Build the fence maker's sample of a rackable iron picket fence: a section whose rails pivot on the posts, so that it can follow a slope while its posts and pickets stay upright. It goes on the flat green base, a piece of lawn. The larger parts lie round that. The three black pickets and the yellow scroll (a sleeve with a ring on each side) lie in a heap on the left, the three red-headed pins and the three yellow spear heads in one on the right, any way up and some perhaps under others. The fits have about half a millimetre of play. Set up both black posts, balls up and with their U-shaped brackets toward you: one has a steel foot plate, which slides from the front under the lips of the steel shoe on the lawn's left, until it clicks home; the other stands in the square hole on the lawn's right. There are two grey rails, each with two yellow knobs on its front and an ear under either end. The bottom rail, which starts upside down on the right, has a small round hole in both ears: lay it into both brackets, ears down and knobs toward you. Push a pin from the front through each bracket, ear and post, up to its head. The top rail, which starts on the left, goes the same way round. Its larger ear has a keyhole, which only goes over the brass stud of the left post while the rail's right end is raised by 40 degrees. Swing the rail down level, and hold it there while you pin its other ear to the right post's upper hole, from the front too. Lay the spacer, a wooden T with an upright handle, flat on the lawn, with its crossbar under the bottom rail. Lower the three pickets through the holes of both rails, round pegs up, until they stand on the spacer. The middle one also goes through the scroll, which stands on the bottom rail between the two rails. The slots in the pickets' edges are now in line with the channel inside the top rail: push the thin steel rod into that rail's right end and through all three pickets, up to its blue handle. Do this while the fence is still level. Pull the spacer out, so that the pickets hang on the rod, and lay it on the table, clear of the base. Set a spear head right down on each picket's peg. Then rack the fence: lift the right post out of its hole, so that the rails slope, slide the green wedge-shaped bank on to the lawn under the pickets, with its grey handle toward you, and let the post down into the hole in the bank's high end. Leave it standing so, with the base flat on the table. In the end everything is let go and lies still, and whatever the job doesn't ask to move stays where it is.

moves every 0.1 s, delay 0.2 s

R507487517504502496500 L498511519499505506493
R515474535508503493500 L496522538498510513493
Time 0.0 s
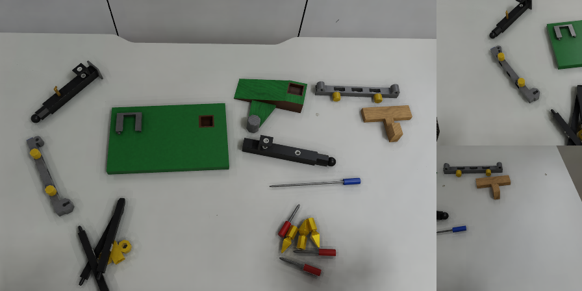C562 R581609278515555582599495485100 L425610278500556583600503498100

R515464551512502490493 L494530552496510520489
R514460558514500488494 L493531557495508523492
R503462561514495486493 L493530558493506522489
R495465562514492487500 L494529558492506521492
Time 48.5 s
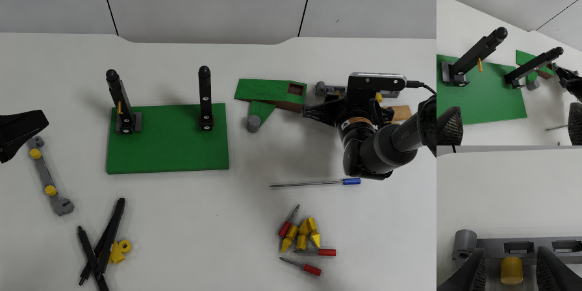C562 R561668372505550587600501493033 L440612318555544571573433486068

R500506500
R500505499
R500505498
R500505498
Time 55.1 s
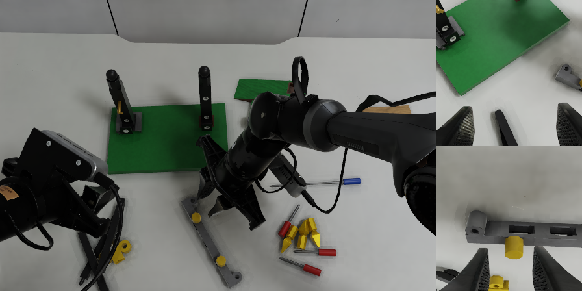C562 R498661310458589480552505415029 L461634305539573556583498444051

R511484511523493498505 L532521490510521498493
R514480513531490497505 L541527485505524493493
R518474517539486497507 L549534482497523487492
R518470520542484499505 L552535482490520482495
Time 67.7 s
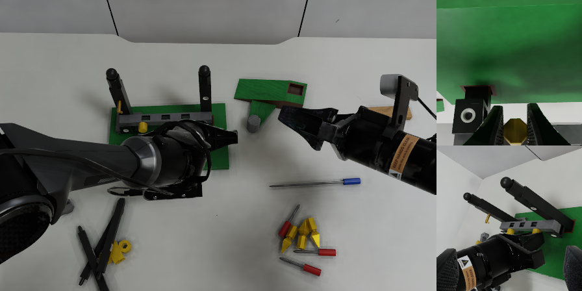C562 R528621329423531556555576535069 L487661344497577564400501495014

hold
R509511489498511493495 L500501499500500500514
R519522479496522486495
R529535470490528481490 L500500500500500500511
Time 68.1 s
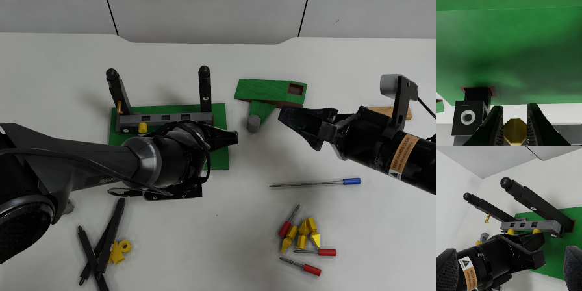C562 R528621329424531556556575534068 L487661344497577564400501495015

R535543467485528479493
R538545465477526482490 L499489490
R537546462471523484493 L500477480
R534544462465522490491 L495469476498492495500
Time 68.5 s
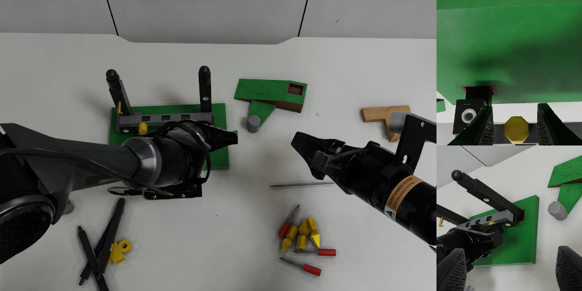C562 R536628320448548571575565511057 L487661344498577564400500496027

R530542462462521494494 L492467476496485491500
R526534466462521500493 L485473481494478487506
R520528468462520504495 L482479485492474485506
R515524470463519508494 L478482487490469482506
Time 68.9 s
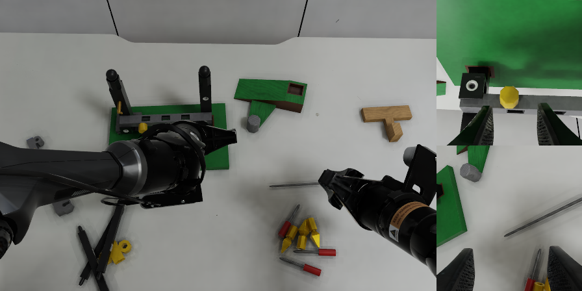C562 R547641309472576558580552469046 L486653338497578562401507487029

R513524472464519510500 L475481488488465479500
R511522474465520513495 L475479489487463477505
R509520475466521516500 L478478489487462475500
R506517476468522518500 L481477489487463474506
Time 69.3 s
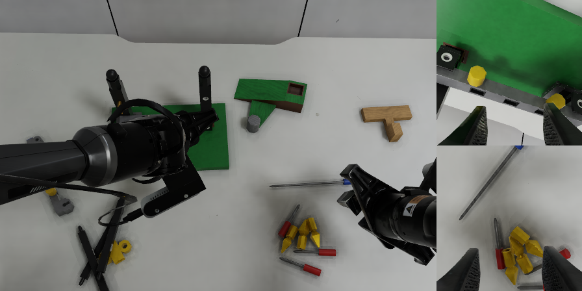C562 R553647302476591533563541433039 L479647333493586551414521454036

R504515478470523520500 L482477490487463474500
R502514480471524522500 L483477490487463473505
R501512481473524524500 L484477490487463473500
R496514483475525525494 L485476490487464472505
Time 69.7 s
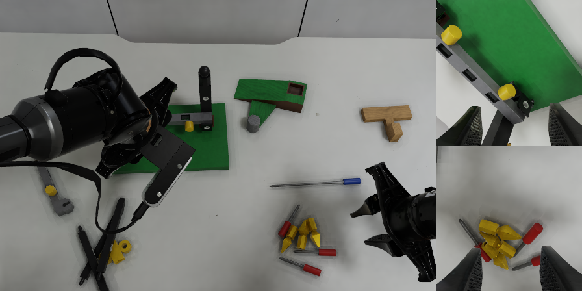C562 R558653297465593512533524409037 L471642330499593536448530420043

R492515485478525526494 L485478489487464472500
R486516489485517519500 L485479488487464472505
R480517490491508512500 L485480487487465472500
R482511491494502507500 L485480488487465471505
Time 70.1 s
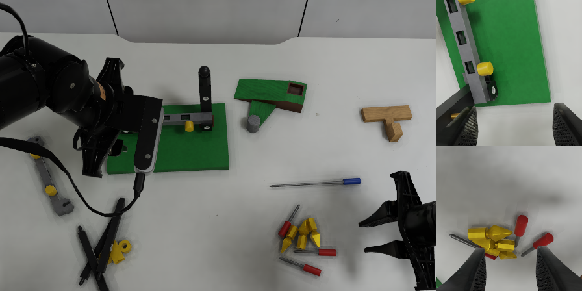C562 R560658294446584504501505400032 L464635327513596526493527404049

R489506493496500504500 L486479489488465471500
R493503493497500503500 L487479490489465470505
R493502492497499503500 L487478490490465469500
R493502492497499503500 L488477491491465469505
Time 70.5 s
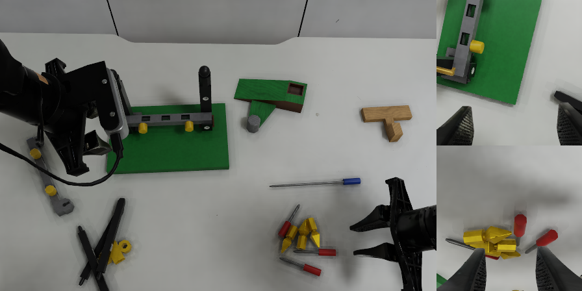C562 R557661294441581504495501400032 L456629324534591522542506409055

R493502491496500503500 L488477492492465469500
R494501493497500503500 L488477492494466468505
R496500495498500502500 L488476493496466468500
R497500497 L488475494498466468505
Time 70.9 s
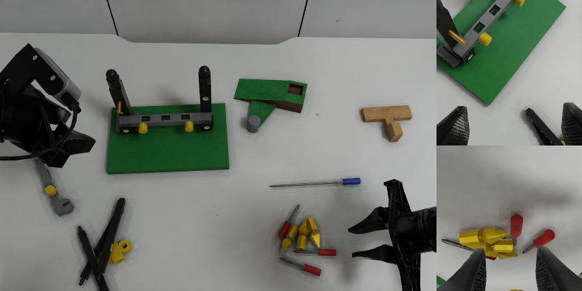C562 R556662293440580502495499400032 L450623321551580533573480434061

R497499498 L487475495500466468500
R498499499 L486475496502466467505
L485474496504466467500
L488477498505473473500
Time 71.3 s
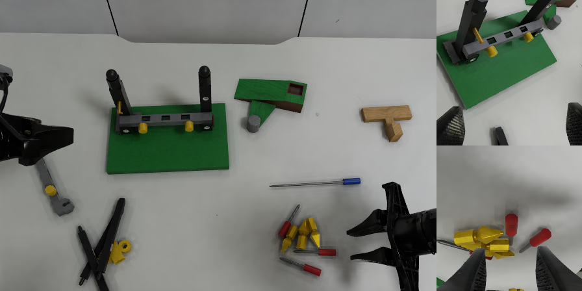C562 R556662292440580502495499400032 L445618319557565550582457463066

L492480499505480479500
L497485501504490488500
L500489501503496493500
L502491501503499496500
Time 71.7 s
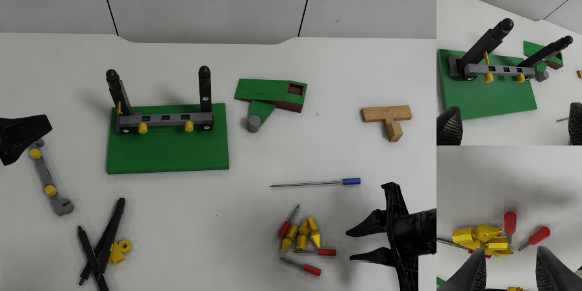C562 R556662292439579502496499400032 L440614318554548569576437485068

L502492501502499497500
L503493501502500497500
L503493501502500497500
L502494501
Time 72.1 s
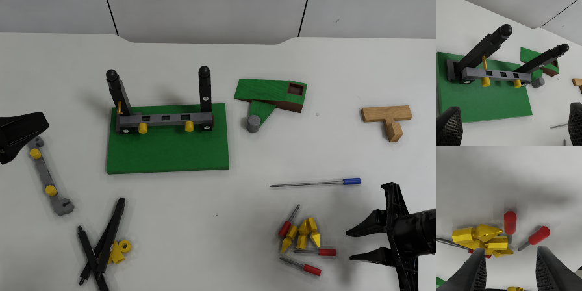C562 R556662292439579502496499400032 L440613318554546571574435487068

L501496500
L501498500
hold
hold
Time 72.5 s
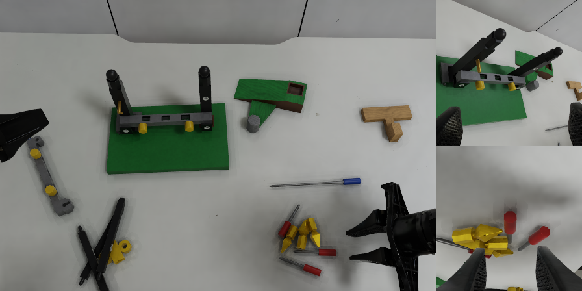C562 R556662292439579502496499400032 L441612318555544571573433486068

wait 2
R494509500
R489516501
R489517501
R492517502501501497500
